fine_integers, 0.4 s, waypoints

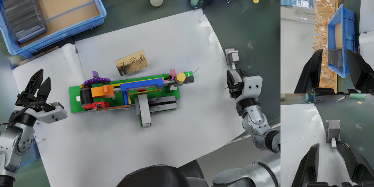R 264 -345 31, 93 -15 -34, -17 -99 -3, 34. L 377 192 183, 82 -50 -27, -31 -1 -95, 36. Camera 155 4 824, 17 -5 -98, -30 -95 0
26448,-34497,3054,25072,-2425,17568,3406,37667,19191,18267,-12193,17927,-15058,3592

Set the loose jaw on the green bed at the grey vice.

26412,-34889,3115,24958,-2376,17385,3344,37697,19164,18506,-12143,17850,-15165,3599
